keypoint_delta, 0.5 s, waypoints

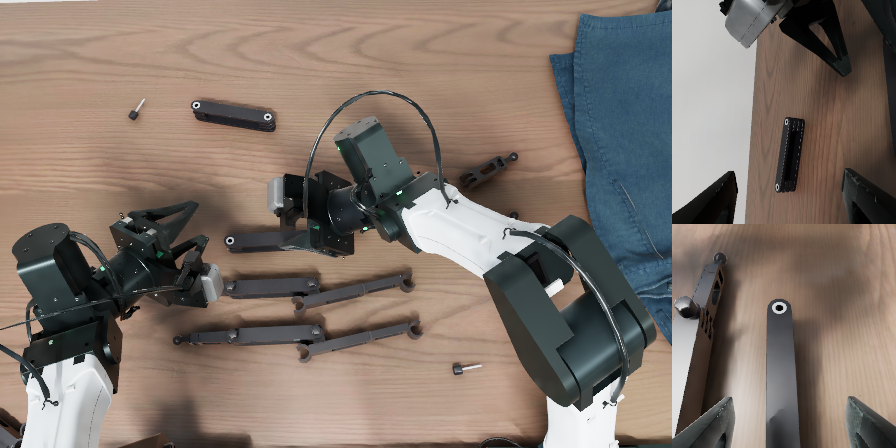R -84 837 297, -80 60 0, -2 -3 100, 52. L -191 745 267, 57 39 72, 7 86 -51, 52. Camera 907, -2 94 34, 100 2 0

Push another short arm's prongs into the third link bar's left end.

R535454485497506509529524525 L503483501501495504504501497
